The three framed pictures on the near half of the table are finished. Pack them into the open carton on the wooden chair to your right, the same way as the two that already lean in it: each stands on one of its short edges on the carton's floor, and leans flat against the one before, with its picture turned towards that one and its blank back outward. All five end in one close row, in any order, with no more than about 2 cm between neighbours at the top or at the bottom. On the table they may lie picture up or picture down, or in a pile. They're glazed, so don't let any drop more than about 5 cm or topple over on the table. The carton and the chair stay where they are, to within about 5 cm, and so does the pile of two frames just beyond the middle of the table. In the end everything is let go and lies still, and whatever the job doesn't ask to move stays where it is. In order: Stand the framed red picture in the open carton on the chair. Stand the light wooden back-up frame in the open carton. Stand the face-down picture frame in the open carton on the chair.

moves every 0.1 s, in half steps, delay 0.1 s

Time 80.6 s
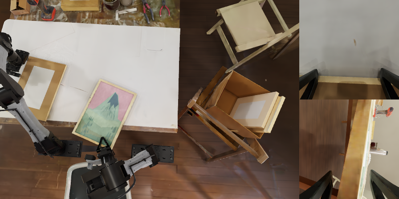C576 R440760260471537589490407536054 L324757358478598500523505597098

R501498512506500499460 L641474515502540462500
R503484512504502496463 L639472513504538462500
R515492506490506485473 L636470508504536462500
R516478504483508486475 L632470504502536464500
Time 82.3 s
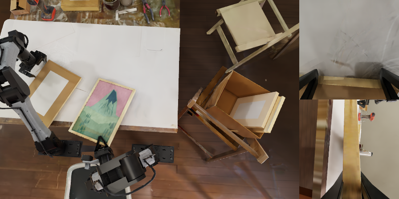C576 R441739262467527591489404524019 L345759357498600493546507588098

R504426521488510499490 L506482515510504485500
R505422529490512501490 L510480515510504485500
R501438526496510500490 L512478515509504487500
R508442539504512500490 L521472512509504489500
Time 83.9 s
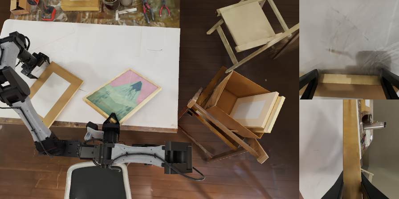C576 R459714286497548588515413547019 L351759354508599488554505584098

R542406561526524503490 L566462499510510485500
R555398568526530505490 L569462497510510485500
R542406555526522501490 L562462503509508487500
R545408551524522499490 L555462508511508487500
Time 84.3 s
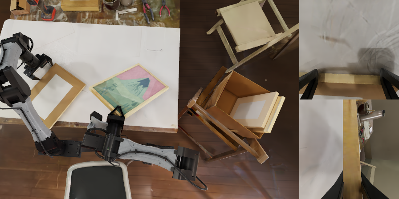C576 R466708292505548587524415546019 L355758352510599486557506582098

R555408554522526500490 L553462508511506487500
R568400559522532504490 L556464506511508487500
R553410548524526501490 L553464508511506487500
R558412544522526498490 L541454516511508487500
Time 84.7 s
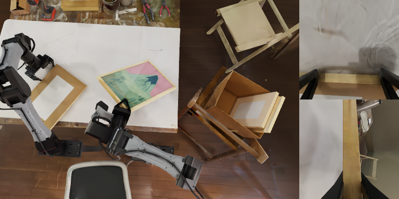C576 R473702298512550586534416543019 L357758351511598485558506581098

R565414547518528500490 L530444523513508489500
R581406551518534502490 L523436531515510490500
R564412541520526498490 L518442536519508492500
R564416537518526498490 L513440534521514492500
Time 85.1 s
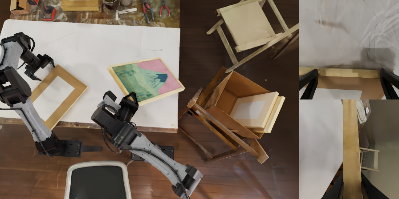C576 R482697304521551583543418539019 L358756350512598484560506580098

R572418538516528502490 L507434525523520492500
R586414543516534504490 L501424524525524495500
R567422533518526500490 L505428525525522495500
R567426531516524500490 L499430508529524495500
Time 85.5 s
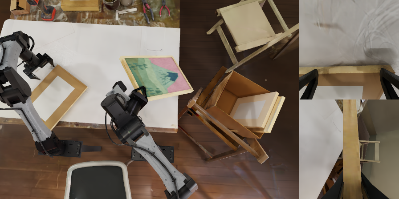C576 R492692308529552580552421533019 L358754350512598483567504574098

R575428532514526503490 L495432491532528497500
R591422538514532505490 L493430475534532498500
R569430531514524499490 L497426490532526497500
R567436531514522501490 L499428488532528499500
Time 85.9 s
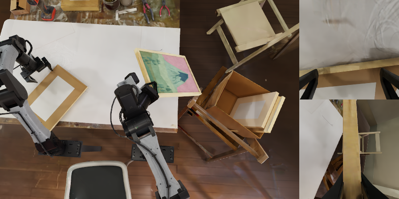C576 R503687312537554575561425525019 L355753345512598486575500567098

R573440530512522503490 L498438484532532499500
R589436534514528505490 L495438471532536499500
R570438527514520501490 L497436488532528499500
R570440527514518501490 L497438488532530499500
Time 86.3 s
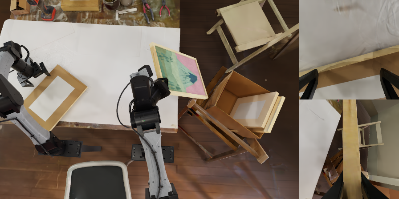C576 R514686315542558570568429518019 L353752338511599490583496556098

R575440528514518503490 L498442484532532499500
R591440532515524506490 L497442474534536500500
R572442526516518502490 L499442490532530499500
R570442525516516502490 L501440490532532499500
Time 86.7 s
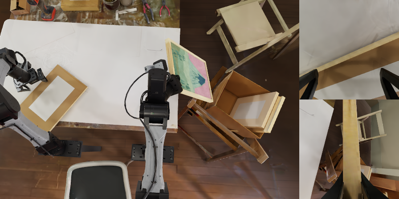C576 R525685317546561564575434510019 L350751331510599494589494545098

R578442526516516504490 L499446488534534500500
R594442526516520504490 L497446476534536498500
R574444522516514500490 L499446490532530499500
R574446522516512500490 L501448492534532500500
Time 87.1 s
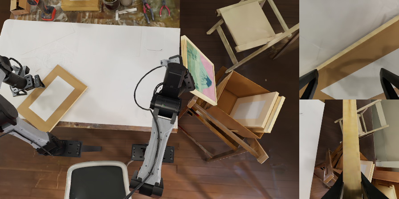C576 R537684319547565560580441501019 L348750324511599498594491533098

R580446523518512502490 L501450488536534500500
R596446522518516502490 L496450477536538500500
R574448520514512497490 L499450494534532502500
R575450518516510498490 L500454496534534502500
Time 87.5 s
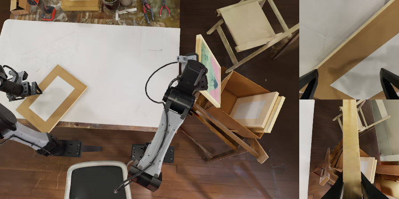C576 R548685320547568556585447492019 L345750317512599502597488520098

R583448517518512500490 L501456492536534502500
R599452514518514502490 L496456481536536504500
R579452514514512497490 L498454496534532504500
R575456512514510497490 L500456500534534504500
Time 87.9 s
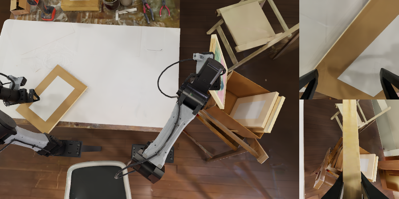C576 R560685320547570554587453484019 L343750310514599506599486507098

R581456511516510500490 L498460496536534504500
R598460508518514504490 L495460487538536504500
R580462506514512499490 L498458500536530506500
R576466504514512501490 L498458502535534508500
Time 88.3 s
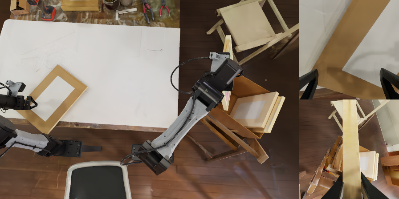C576 R571686320546572551588459477019 L342750304516598510599484494098

R580466502516512504490 L498460498535536508500
R596468502519516506490 L493462489537536508500
R576466502516512500490 L496460502533530508500
R572470500516510502490 L496460500535534508500
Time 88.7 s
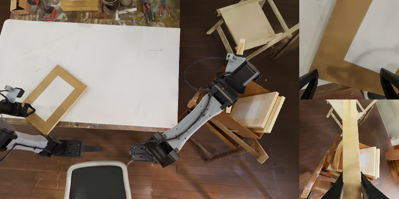C576 R582689318545575549589467469019 L340750298518597514597485481098

R577472498516510504490 L495462491537536508500
R580470500518512502490 L493462489535534508500
R585476495516514502490 L494462483537540510500
R583480493516514504490 L490464479539546510500
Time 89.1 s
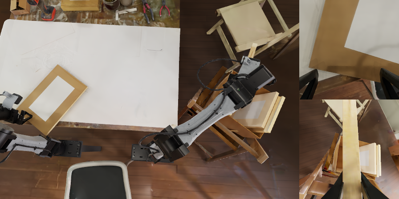C576 R592691316542577547589475462019 L337751292521596519594486468098

R564474499516508500490 L493464491535538510500
R559474498514508497490 L494478495535540512500
R554472500514506497490 L492488497535538512500
R550466503515504494490 L496490502531532509500
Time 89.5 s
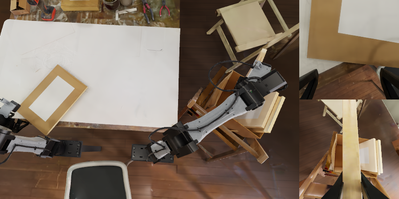C576 R600694313540579546587481455019 L335750285523594523587490453098

R538466504513502491490 L501498514527524507500
R525464507511500491490 L501502526525518509500
R521460510511498489490 L501504526523512506500
R523460510511500489490 L499498526521508506500
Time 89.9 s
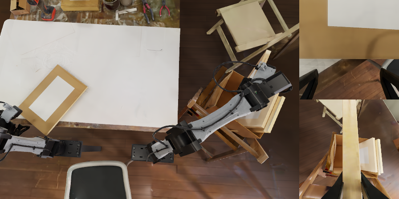C576 R603695313540579546587483454019 L335755283527593524582492443098

R523462510511500489490 L497494526521506506500
R519468508509500491490 L497492528519504508500
R514480503507500493490 L499492528519504508500
R506492503 L499492528519502506500
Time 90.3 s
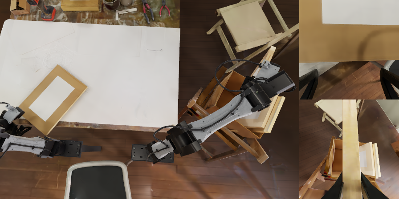C576 R605691314543576549586481453019 L335758283527593525580493441098

L499492526519502506500
L501490526518502504500
L502488522516502504500
L504488521514502503500
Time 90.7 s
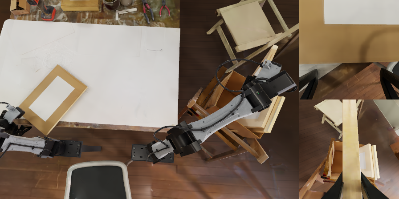C576 R606690314544575550586481453019 L335759284526593527580495440098

L504488521514502503500
L504488521514500503500
L504488521512500503500
L504488517510500503500
L503486514510500503500
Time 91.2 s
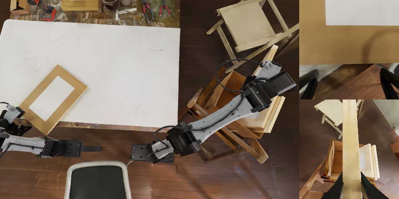C576 R606690314544575550586481453019 L335759284526592529580497440098

L503486512508500503500
R498504498 L499486510506500503500
R498504498 L495488510506500505500
L493488509504502504500
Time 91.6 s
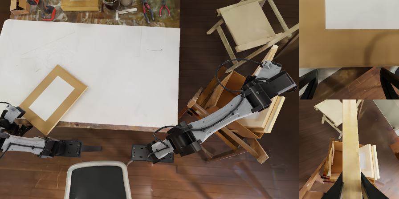C576 R606690314544575550586481453019 L336759285526591531580498440098

L493490507
L493492505
L492494503
L492494503
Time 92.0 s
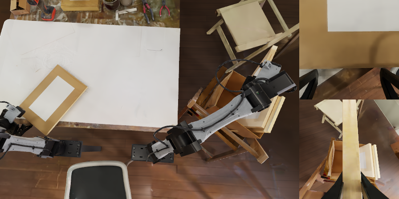C576 R606691314544575550586481453019 L336758286525591532580499440098

L494496501
L494496501
L496496502
L496496502
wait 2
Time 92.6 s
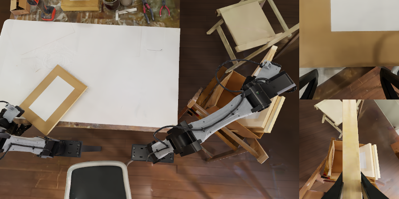C576 R606691314544575550586481453019 L335757286524591532580500440098

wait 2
R498508498
R498518496498498500490
R497524492
R497520492
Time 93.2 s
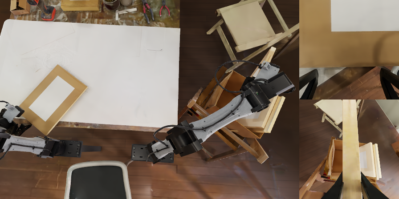C576 R606694314543576549586482453019 L335757286524591532580500440098

R497514494
R495508493
R494508495
R494508497
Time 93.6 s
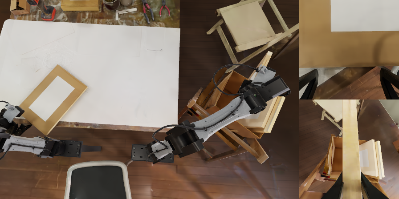C576 R606700313542577548586483452019 L335757286525591532580500440098

R496512498
R494514497
R498514498
R500514496502496498490
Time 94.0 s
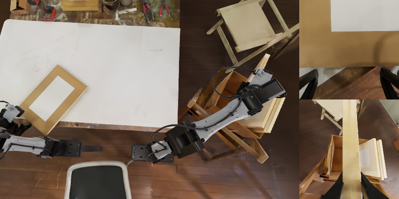C576 R606706312542577548586482452019 L335757286525591532580500440098

R504518496
R506526497
R509540495502496500490 L507500511
R509552495 L516500522
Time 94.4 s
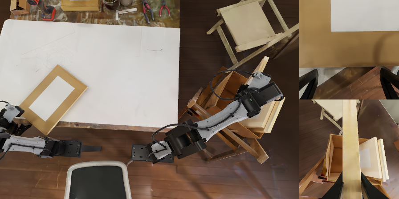C576 R608710312543576549586482452019 L335757286525591532580500440098

R515562492502496504490 L518498538500504500500
R521572490501496506490 L519498550502506500500
R525584491501496510490 L524500563502508498500
R525598489499496512490 L529502571502508496500
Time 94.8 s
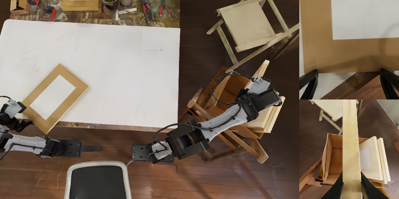C576 R611716309544574551585482451019 L337755292524592530576502435098

R521604488499494514490 L538506578505508494500
R519600490499494512490 L542508581503508490500
R521596490501494512490 L540510575501506490500
R521592492503494510490 L539512572499506490500
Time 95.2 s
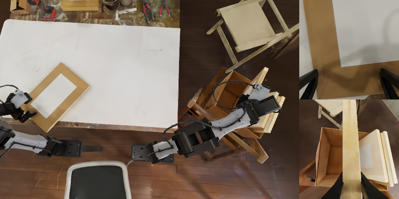C576 R616729306542575551586486450019 L342754305526592530569504427098

R521592492503492512490 L543514569499506490500
R519592492503492512490 L543514569497506492500
R521590492503492512490 L545514567497506492500
R525586493503494512490 L547516565497506492500
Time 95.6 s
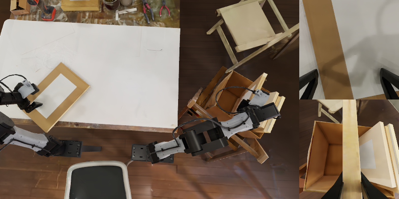C576 R621741304539576552586489451019 L350754317530591528562504421098

R527582491505494513490 L548516563497506492500
R531580489503496510490 L550516564497508492500
R534574487503496510490 L550516564497508494500
R534568487503496508490 L552518562497508494500
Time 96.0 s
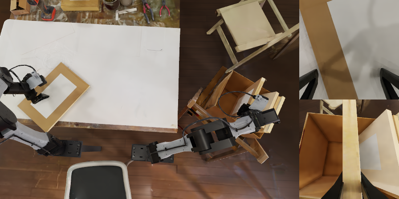C576 R625752302535576555587495452019 L358754328534591525554503416098

R531560489503496508490 L554518560497508494500
R527554493503496508490 L554520558495508493500
R527552493501496506490 L554518556495508493500
R527548491502496504490 L557520554495508493500
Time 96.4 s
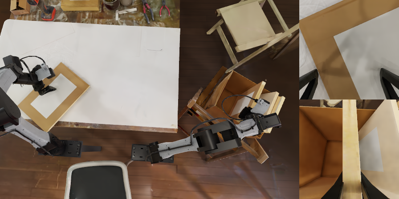C576 R629760300531577556587500451019 L367754339536590523546504411098

R529542489502496504490 L559520550495508493500
R532538485502496504490 L561522549493510493500
R536526484502496504490 L561522547493510493500
R538520482504496504490 L564522543493510493500
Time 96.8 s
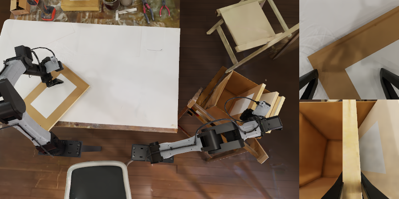C576 R632764299528577558587506451019 L377754349539590520537505407098

R538514482504494504490 L561522537491508493500
R536512482504494502490 L553522532491506493500
R530512485502494500490 L540524524492504495500
R521510490 L532524517492502495500
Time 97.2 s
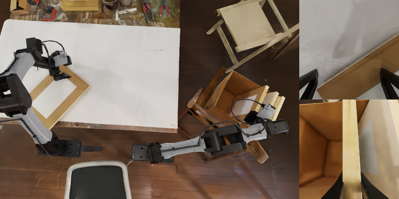C576 R636765297523577560586512451019 L387753357542589517530505405098

R517510494498496496490 L527526513490500495500
R515510494498496496490 L523526510490500495500
R515510494498496496490 L521526508490500495500
R515510494499496494490 L514526501492498497500
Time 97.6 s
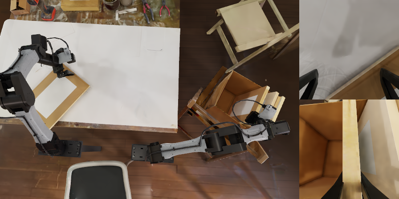C576 R636765296522576560586513451019 L392753360543589516527504404098

R513510495499496494490 L514526501492498497500
R511508495497496494490 L514528501490498497500
R508504497497496494490 L516528504490500497500
R509500495497498494490 L518530502490500497500
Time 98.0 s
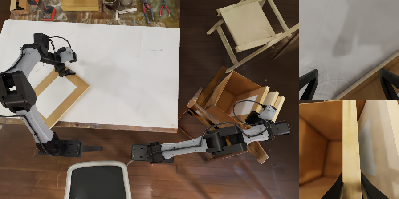C576 R637767296521576561587514452019 L394753361543589515525504403098

R509498495497498494490 L512530499490498497500
R507498495496498496490 L506528497490498497500
R507498495 L502526496490496497500
R507498495 L500528496492496497500
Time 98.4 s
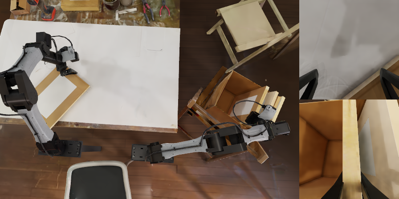C576 R637767296521576561587514453019 L396753362543589514524504403098

R507498495 L500528496492496497500
R507498495 L501528494492496497500
R506498497 L501524494492496497500
R506498497 L500514496
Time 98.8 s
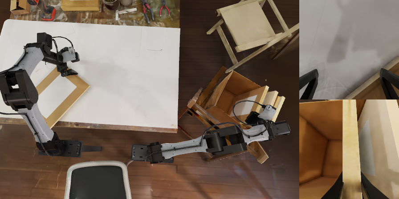C576 R637767297521576562588513454019 L396755361544589512525501403098

R504498496 L498514496
R505498494 L496512496
R504498496 L494510497
R504498496 L494510497
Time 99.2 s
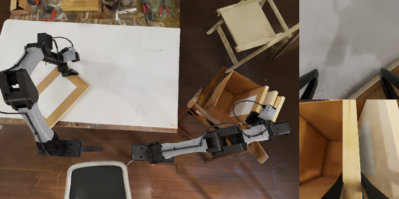C576 R637767297521576562588513454019 L397756361546588512526499403098

R504498496 L494508497
R504498496 L494508497
R504498496 L494508497
R504498496 L494508497
R504498496 L494508497
R504498496 L496506496
R504498496 L496506496
R504498496 L496506498
R502498496 L496506498
R502500496 L496506496
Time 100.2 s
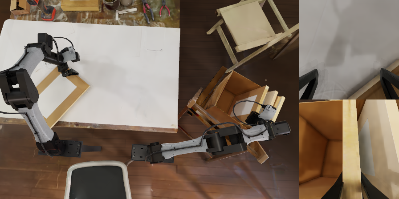C576 R637766297521576561588513454019 L397756361546588512526499403098

R502498496 L496506496
R502500496 L496506496
R502500496 L496506496
L496506496
L496506496
L498506496
L498506496
R502500498500502500540 L498478496
R502500498500502500540 L496452496
R477482494503500510530 L487428493
R455472491506500519505 L482406496504498500500
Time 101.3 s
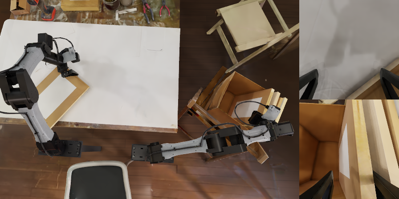C576 R643764294529576559588502453057 L396756359544590507525496403098

R448450482508500521500 L468406495512492497500
R447436470510504521500 L456406495519486492500
R448440460510506521500 L450412481519484490500
R430466493515500530500 L467422485517488490500
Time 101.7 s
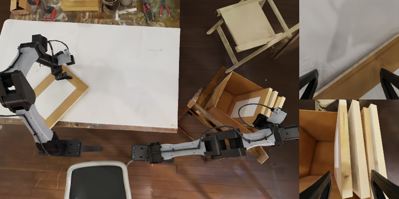C576 R644752286534576555587496451060 L388753353539592504529491405098

R400496554518492540500 L472430479517488490500
R378518594521486552500 L467432472517486490500
R385528596523486551500 L479430486517488490500
R380520606525488551500 L471430489519488492500
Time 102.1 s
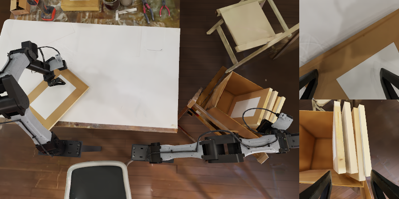C576 R642744281533578553587497450060 L380752344539592504535489407098

R391518595525490547500 L486434497519490490500
R377514602526490555500 L479436486519488492500
R386520593525492553500 L486436497521490492500
R375518601526492557500 L475436487521488492500
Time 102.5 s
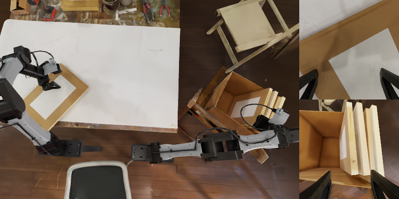C576 R636743285527580554588502453060 L374752339538592504539488409098

R388516593527494551500 L488438501521490492500
R375510599526494557500 L475440491521488492500
R382516588526494555500 L488440503521490492500
R391520583525494551500 L495440510521492494500
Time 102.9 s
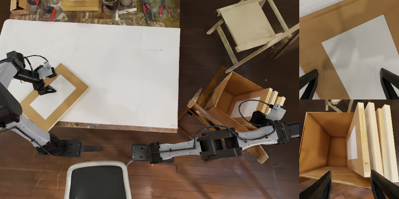C576 R631742290520581555589509455060 L369751333538592506543488411098

R380520588524494557500 L486440499521490494500
R383522582522496557500 L490442501521490494500
R371518595524494561500 L473442489521486496500
R384516586524496555500 L486444501521490496500
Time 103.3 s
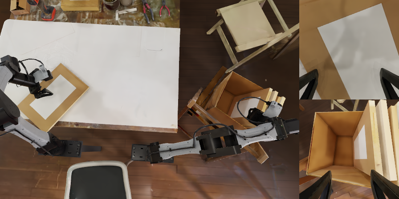C576 R627742294514582556589515456060 L365751329537593507547488412098

R374514591524496561500 L475446489523488496500
R381514582522496559500 L484446498523490496500
R368516589524496563507 L471446485523486496500
R363514596523496565507 L464448476522484498500
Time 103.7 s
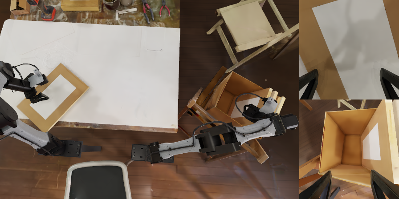C576 R621743298506581558588523458062 L360751323536593508551488415098

R370516585522496563500 L473448489522486498500
R366516588521496567500 L471450487522486500500
R378516574520498562500 L484450498520490500500
R371518579517498566505 L471452485520486500500
